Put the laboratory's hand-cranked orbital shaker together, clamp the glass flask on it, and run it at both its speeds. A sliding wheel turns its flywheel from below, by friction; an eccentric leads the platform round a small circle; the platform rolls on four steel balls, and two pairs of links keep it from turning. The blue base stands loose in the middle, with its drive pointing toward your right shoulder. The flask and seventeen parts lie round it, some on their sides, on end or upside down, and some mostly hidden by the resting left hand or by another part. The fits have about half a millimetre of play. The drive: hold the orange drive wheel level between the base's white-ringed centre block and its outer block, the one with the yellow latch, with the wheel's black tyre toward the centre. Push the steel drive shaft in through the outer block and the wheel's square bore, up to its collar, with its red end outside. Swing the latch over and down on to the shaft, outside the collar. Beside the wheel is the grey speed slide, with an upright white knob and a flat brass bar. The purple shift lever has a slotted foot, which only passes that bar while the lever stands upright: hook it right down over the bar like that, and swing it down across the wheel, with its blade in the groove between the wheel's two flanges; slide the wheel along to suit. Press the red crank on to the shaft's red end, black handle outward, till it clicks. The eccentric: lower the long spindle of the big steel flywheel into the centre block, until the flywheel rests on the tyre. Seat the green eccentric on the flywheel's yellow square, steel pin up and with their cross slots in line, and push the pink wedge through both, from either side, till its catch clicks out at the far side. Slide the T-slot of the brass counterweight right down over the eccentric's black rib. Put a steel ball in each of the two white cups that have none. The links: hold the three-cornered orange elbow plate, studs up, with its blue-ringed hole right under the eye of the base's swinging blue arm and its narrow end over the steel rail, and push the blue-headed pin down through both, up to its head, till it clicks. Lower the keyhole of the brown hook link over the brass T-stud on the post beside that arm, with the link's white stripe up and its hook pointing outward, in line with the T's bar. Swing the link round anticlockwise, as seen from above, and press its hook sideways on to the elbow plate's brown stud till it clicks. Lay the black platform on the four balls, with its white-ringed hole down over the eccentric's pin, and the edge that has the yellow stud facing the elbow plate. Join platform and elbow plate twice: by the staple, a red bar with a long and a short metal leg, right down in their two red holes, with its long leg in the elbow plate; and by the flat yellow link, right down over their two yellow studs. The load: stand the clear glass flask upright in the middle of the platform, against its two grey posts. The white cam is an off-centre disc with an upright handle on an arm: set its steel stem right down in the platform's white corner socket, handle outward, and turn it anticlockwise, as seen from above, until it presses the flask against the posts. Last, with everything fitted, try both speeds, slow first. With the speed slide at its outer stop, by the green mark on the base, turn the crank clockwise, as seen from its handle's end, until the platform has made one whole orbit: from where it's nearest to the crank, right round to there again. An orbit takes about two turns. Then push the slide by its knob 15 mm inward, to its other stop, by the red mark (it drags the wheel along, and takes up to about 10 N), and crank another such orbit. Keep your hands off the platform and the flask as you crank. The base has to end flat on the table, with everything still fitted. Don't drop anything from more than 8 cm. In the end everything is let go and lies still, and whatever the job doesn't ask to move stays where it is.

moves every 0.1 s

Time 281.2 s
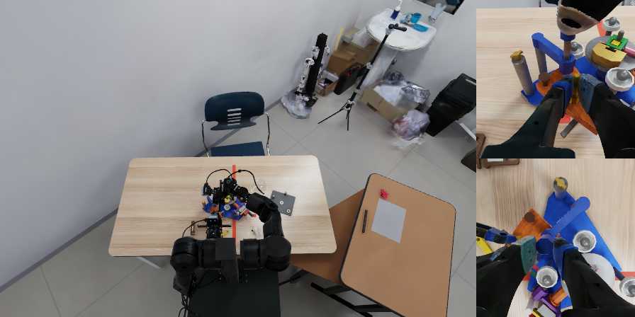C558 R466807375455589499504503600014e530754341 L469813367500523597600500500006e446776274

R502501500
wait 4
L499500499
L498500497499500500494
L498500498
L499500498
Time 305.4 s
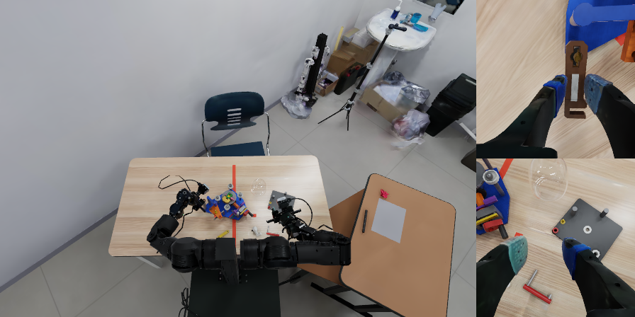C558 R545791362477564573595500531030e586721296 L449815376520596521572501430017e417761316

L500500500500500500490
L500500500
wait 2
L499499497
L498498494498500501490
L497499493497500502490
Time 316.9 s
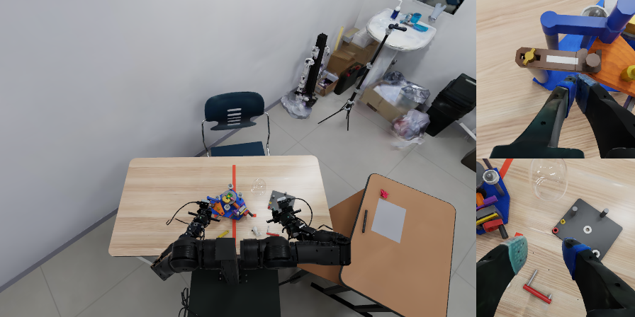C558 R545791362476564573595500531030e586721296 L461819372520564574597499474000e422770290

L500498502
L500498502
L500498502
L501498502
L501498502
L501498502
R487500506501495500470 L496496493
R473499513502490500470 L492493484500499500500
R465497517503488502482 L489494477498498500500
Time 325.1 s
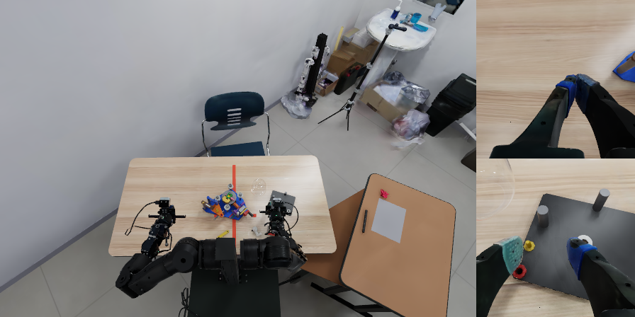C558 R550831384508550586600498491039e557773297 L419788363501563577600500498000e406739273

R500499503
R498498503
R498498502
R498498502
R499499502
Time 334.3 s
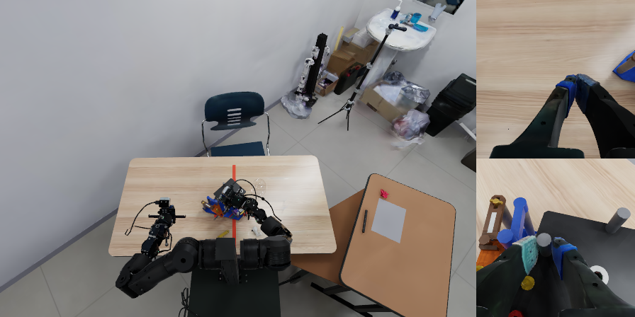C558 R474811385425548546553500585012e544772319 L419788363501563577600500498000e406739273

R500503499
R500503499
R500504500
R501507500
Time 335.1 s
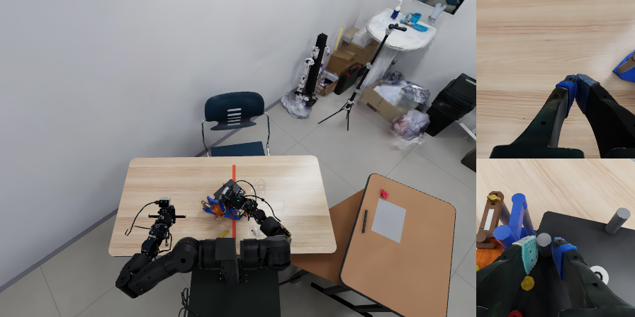C558 R474813385425547546553500585012e544772320 L419788363501563577600500498000e406739273

R500503499
R500503499
R500503499
R500503499
R500502499
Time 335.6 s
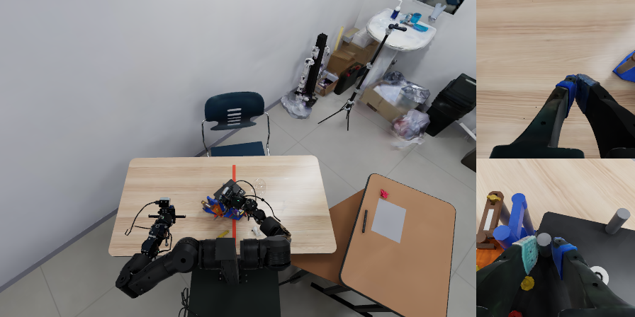C558 R474814385425547546553501585012e543772320 L419788363501563577600500498000e406739273

R501502499
hold
R500501499500500500514
R500500500500501500514
R500499501500501500511
R501498501
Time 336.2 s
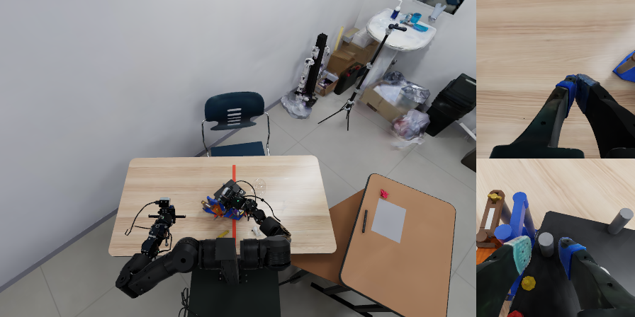C558 R474814385425548546553501585024e543772320 L419788363501563577600500498000e406739273

R500499501
hold
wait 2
R512495493
R525490485498500500500
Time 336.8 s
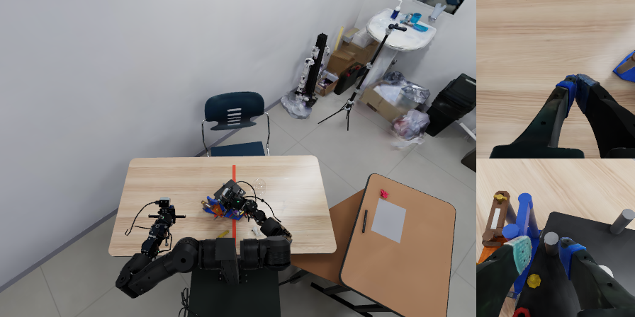C558 R475813383425548546552501585024e545772318 L419788363501563577600500498000e406739273

R522493489
R521494489498498494500
R523493483497496490500
R522495486498496491500
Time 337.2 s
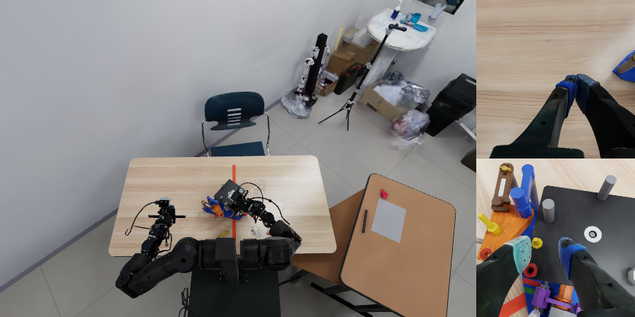C558 R485811378429556542551499586024e555770314 L419788363501563577600500498000e406739273

R523495487498496491500
R527496483496495489500
R528497486497497489500
R526499485497497490526
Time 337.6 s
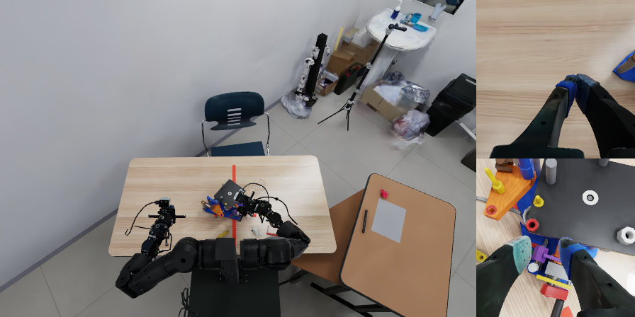C558 R495810372436568536546496589029e562766312 L419788363501563577600500498000e406739273

R528500481496496490526
R532501481496496489515
R532502481496496489500
R532503481496496489500
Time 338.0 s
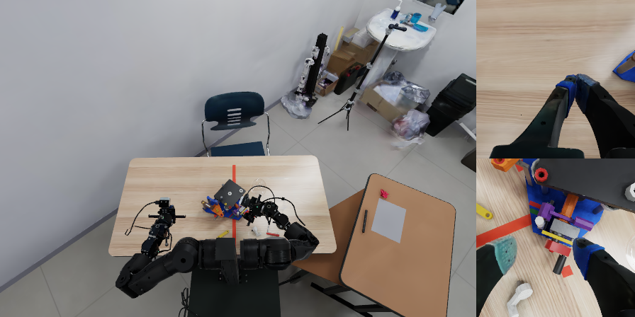C558 R507811365445579529541495591049e569761309 L419788363501563577600500498000e406739273

R532504481496496489500
R531504481496496489500
R532505480496496489500
R531505481496497489500
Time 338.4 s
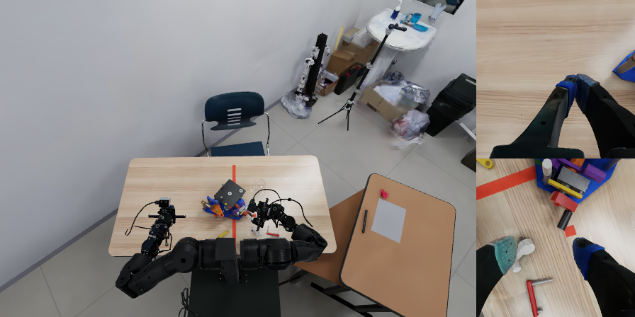C558 R519813358457587522536494593049e575755306 L419788363501563577600500498000e406739273

R531507480495496488500
R531508480495496488500
R530508481495496489500
R530511481495496488500
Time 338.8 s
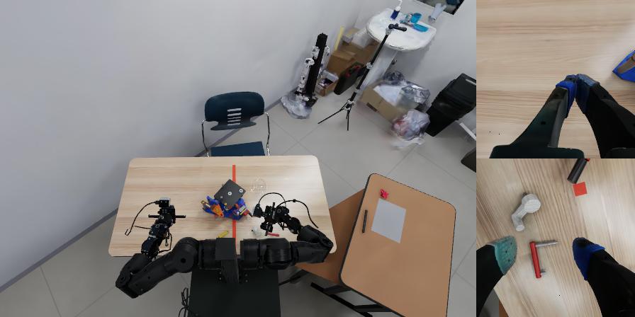C558 R531816351470594515531495595049e579750303 L419788363501563577600500498000e406739273

R531513481495495487500
R526511483496496488500
R524512485495497488500e503492503
R522513487495496488500e502495505
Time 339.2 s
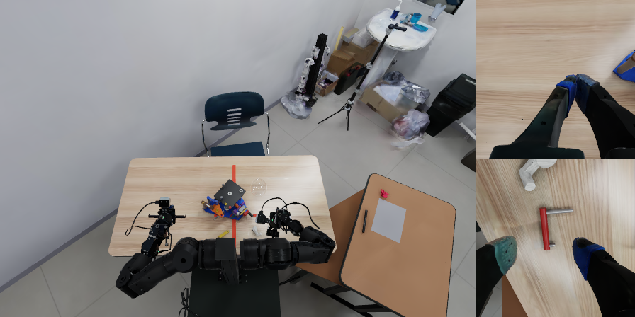C558 R540821343485599506524498597049e580748303 L419788363501563577600500498000e406739273

R521511491497497489500
R514506497499498493500
R508508498499499496500
R507511499499499496500
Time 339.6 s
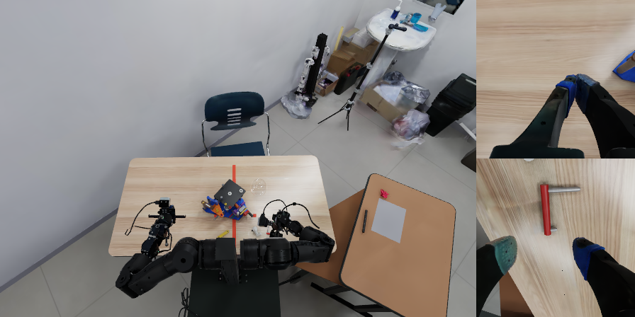C558 R545824342494600504522497598049e580748303 L419788363501563577600500498000e406739273

R505512498499499497500
R503510498499499498500
R504508498499499498500
R503508498498499498500e499500507
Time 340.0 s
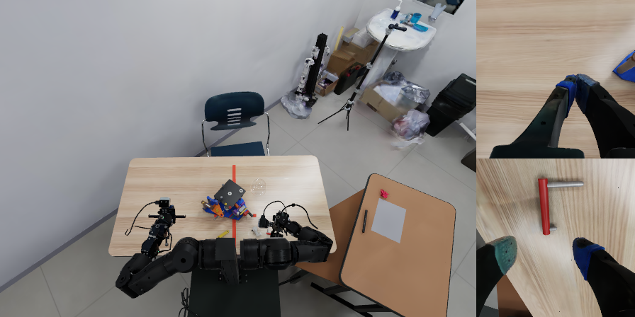C558 R547828341498600503520498598049e579749304 L419788363501563577600500498000e406739273

R503508498e499499507
R502507501500500498500
R502504502
R501502501
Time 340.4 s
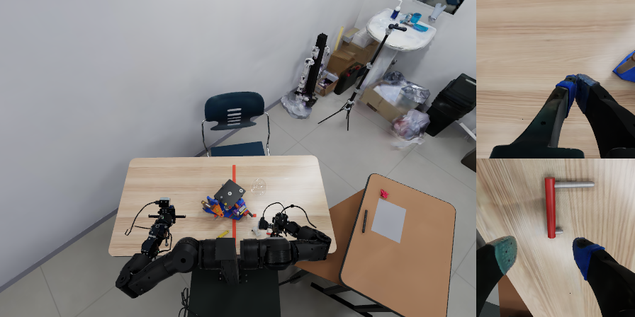C558 R547830340499600501520499598049e578750305 L419788363501563577600500498000e406739273

R502500502
R501500502
hold
hold
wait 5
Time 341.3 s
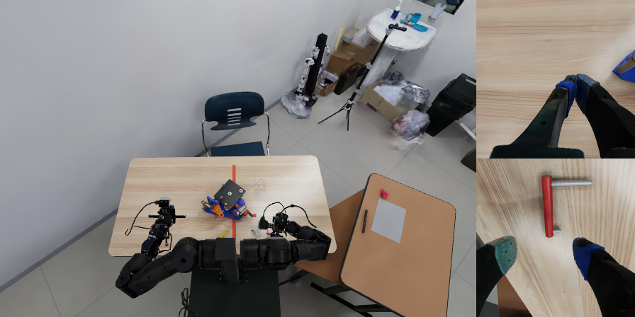C558 R548830341499600501520499598049e578750306 L419788363501563577600500498000e406739273

R501508500500499500489
R501515500500499499489
R501516498499500499493
R500512498
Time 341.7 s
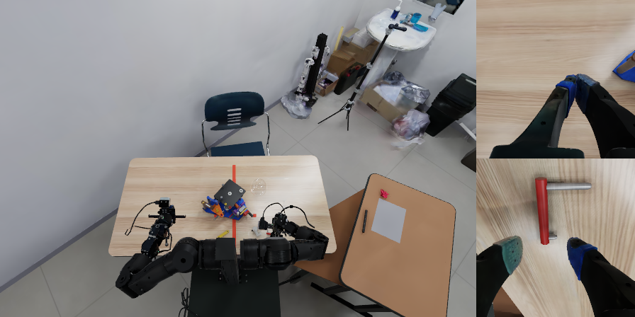C558 R548835342501600502519498598039e577752307 L419788363501563577600500498000e406739273

R501510498
R500509498
R499509497
R500509497
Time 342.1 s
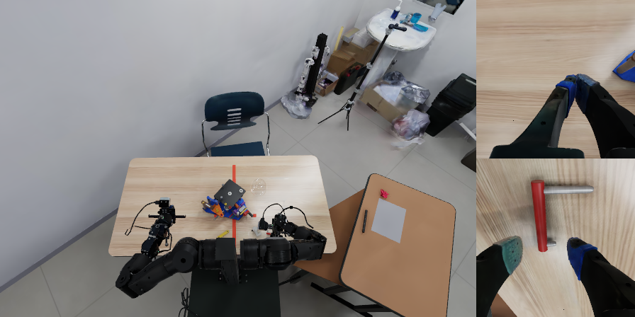C558 R548838342501600502519498598039e575754307 L419788363501563577600500498000e406739273

R500507497
R500506498
R499506498
R500504498499500500461
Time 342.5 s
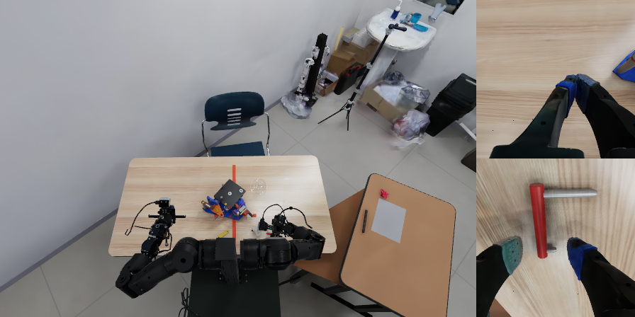C558 R548840342501600502519498598032e575755307 L419788363501563577600500498000e406739273

R500502497499500500461
R500501498500500500475
R499501498500500501492
R499501498500500501492
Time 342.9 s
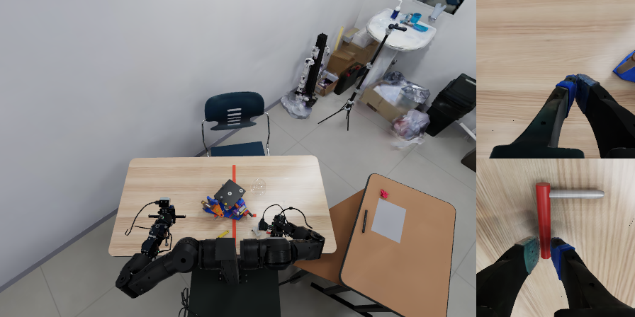C558 R548840342501600502519498598009e575755307 L419788363501563577600500498000e406739273

R500501497499501500492
R500501497
R500501498
R499501498
R500501498
R500501498
R500501498
hold
R500501498
R500486503501500500492 L502500500503505503538
R500472507 L505499500507511506538
R501474508 L502501498505509505528
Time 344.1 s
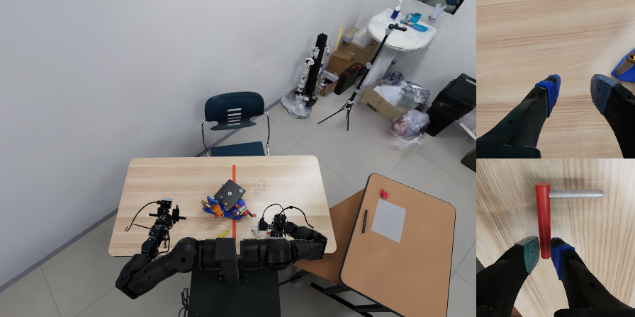C558 R548835342501600501519499598009e576753307 L421787363506559581599505489032e406739272

R494473508501500503492 L501503496504508505508
R486469502499499506492 L504502497506510506500
R485470503499499505492 L504503497505509505500
R481473503499499505492 L504504495505510505500
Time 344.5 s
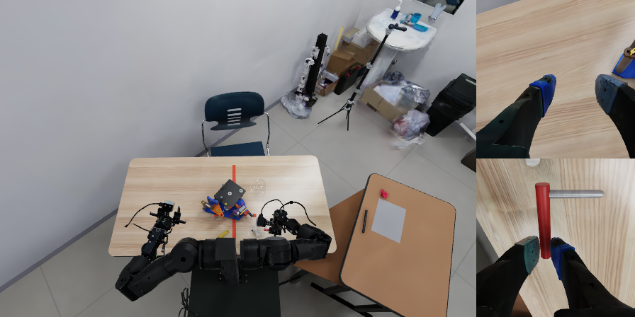C558 R543825342494600499519502598009e578749307 L423787363513553584596514476037e406738271

R476473501498498506492e502492509 L505502496506511505500
R477475502498498506492e501492510 L503503496504509505500
R477478505499499505492 L504503496504509505500e504505496
R473478506499500506492 L505501497506511506500e504506496
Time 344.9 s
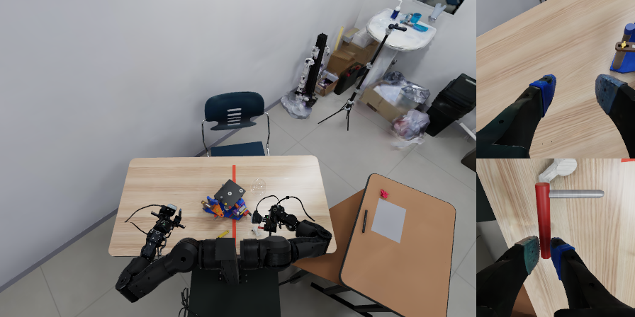C558 R534816342486599495518508598009e578748310 L425788361522549585590523463037e407738270

R470479507499499507492 L503500498506509505500
R469481507499499506492 L503498500507509505500
R467483508499499506492 L505499499507510505500
R466484507499499507492 L505500498506510505500
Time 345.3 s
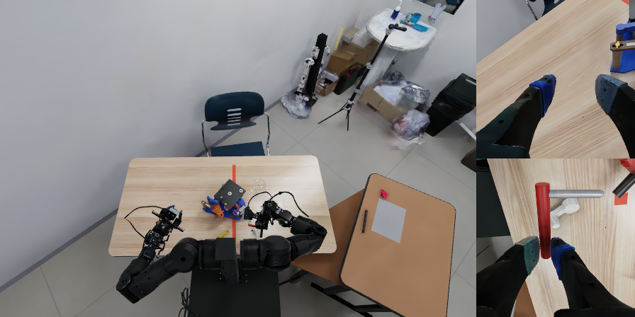C558 R521810343477597491516512598009e574750316 L427787360530542585583533454037e407739270

R467486508500499506492 L506499498506510506500
R466487508499499506492e486503521 L507499498506511506500
R467488508499499506492e486501521 L507500498506511505500
R469491508499499506492 L507500498506511506500
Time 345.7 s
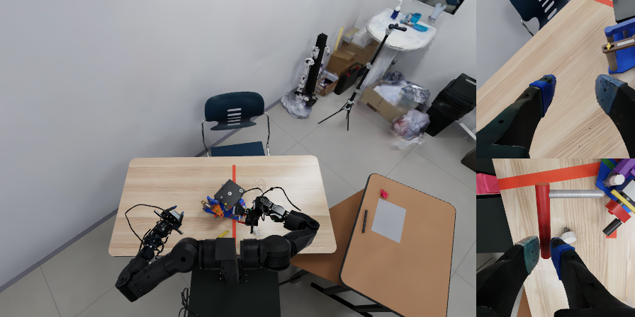C558 R508806346470595490514515598009e569753323 L430787359540538584572543446037e406738271

R465492507498500507492 L507500499506511506500
R466493506498500506492 L507499499506510506500
R466494507498499506492 L507499499507510506500e499503504
R465496507497499507492 L508498499507512506500e499503505
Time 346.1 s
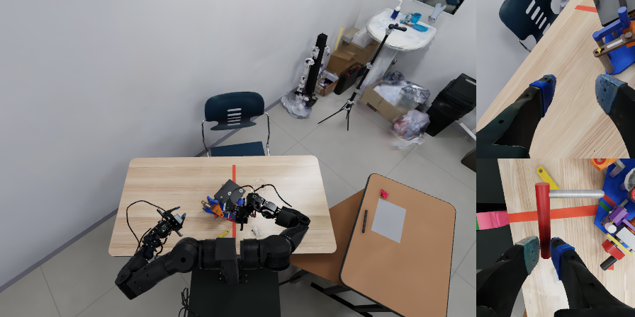C558 R494804348461591486511519597009e561756328 L433788357549535580559553440037e405738273

R467496507498499507492 L506498500507510505500
R466497507497499509492 L507498500507511506500
R464497507496499511492 L509499498507512506500
R469498506497500510492 L507499499507510506500
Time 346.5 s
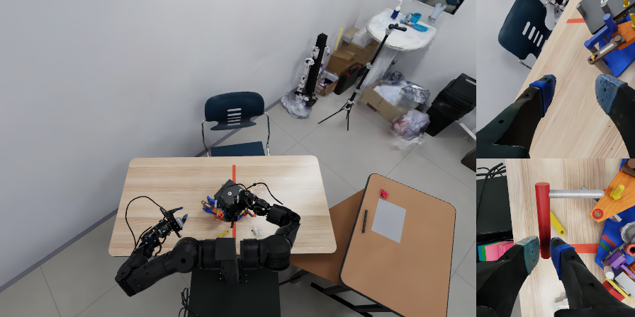C558 R480803350450585481507525596009e553759332 L436788356558532575546563437037e404739275

R484499504499500505492 L508499499508512506500
R496499502 L511498498509515508500
L512498498510516509500
L513498498510516509500
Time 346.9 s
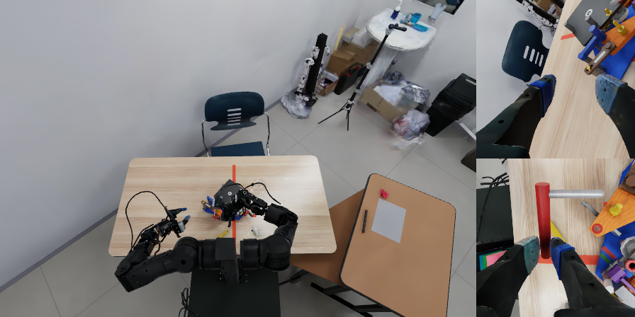C558 R478803350448583481507527596009e551759332 L440788354569531566526574438037e403738279

L512500498510516508500
L512498499510516508500
L512498499511516509500
L513497500511517509500
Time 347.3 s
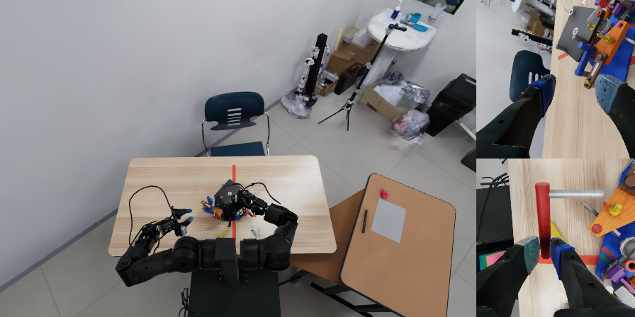C558 R478803350448583481506526596009e551759332 L445789352579532553503583444037e402739283

L513499499510516508500
L512498501511516508500
L512499500511516508500
L513498501512516508500
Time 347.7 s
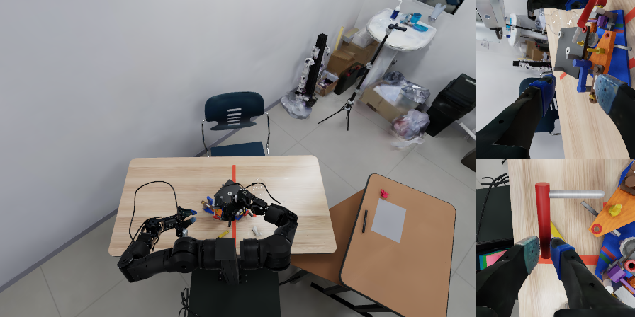C558 R478803350448583481506526596009e551759332 L450790351585537538481588457037e402742286

L514499501512516507500
L514499501511516507500
L514499502511515507500
L514499502511515507500
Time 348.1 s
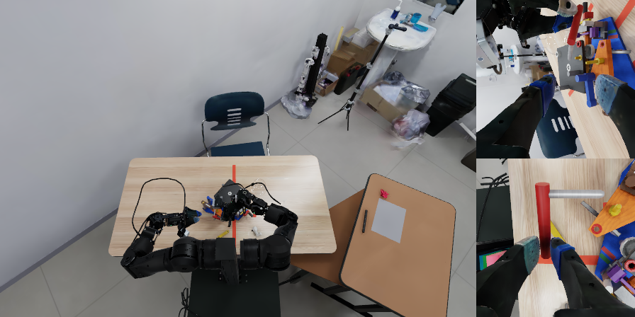C558 R478803350448583481506526596009e551759332 L455791350587543524463589474037e403746290

L514500501511516507500
L515500501511517507500
L514500503509512505500
L513500504506507502500
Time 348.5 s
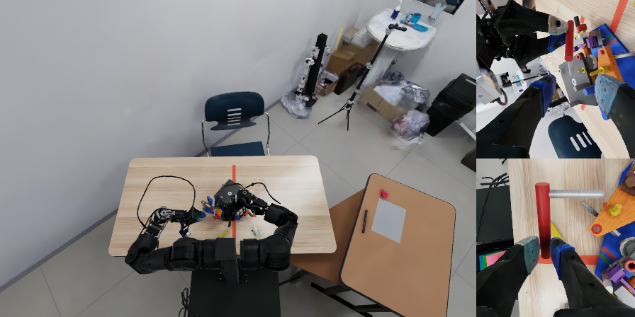C558 R478803350448583481506526596009e551759332 L459793350586549513452587492037e405750293

L510501503504504501500
L509501502503503501500
L509502502503503501500
L509502501502504501500
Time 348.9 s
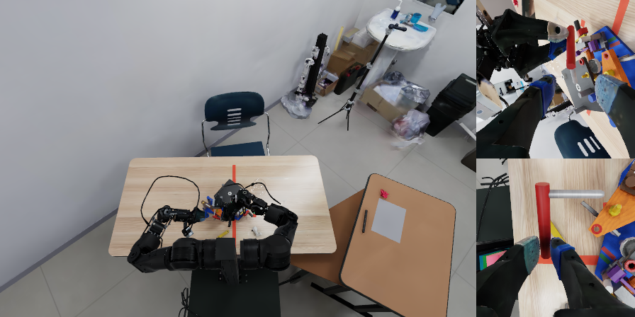C558 R477803350448583481506526596009e551759332 L462794350586550511450587497037e406752295

L508502501502503501500
L504500502
L502499501
hold
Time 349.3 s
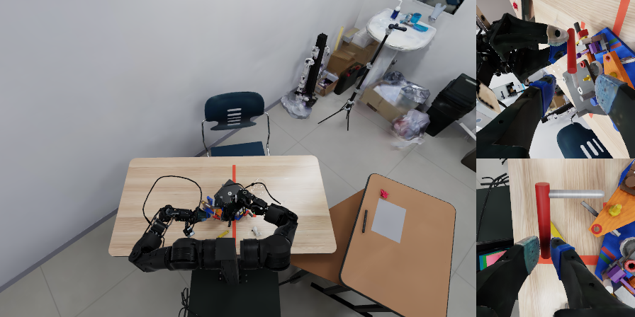C558 R477803350448583481506526596009e551759332 L463794350586550510449586499037e407753295

hold
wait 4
L508505500500501500488
L514509501501502500488
L516509501502502499493
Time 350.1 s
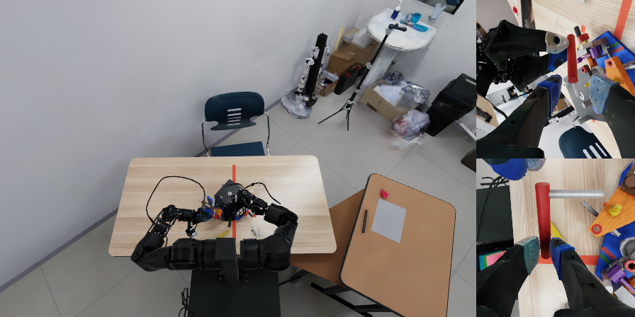C558 R477803350448583481506526596009e551759332 L467796350586551508449586502026e408755296

L512507502502502499500
L509506502
L508504502
L507503501
